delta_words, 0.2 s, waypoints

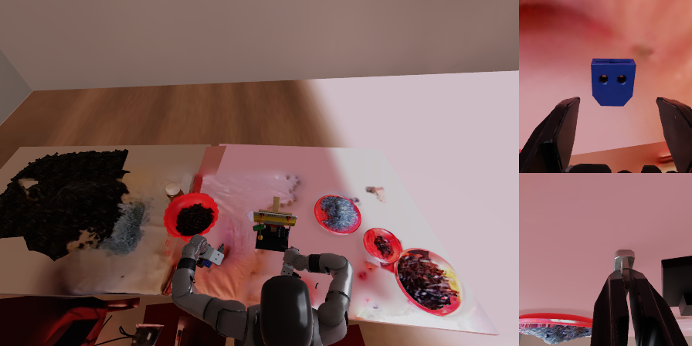R 161 1058 426, 21 87 44, -91 1 41, 4. L -225 1030 389, -1 100 0, -41 -1 -91, 57. Camera 1077, 1 76 65, 100 -1 0

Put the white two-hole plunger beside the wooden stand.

R left 3 near 1 tipleft 1 open 17 L right 0 open 1
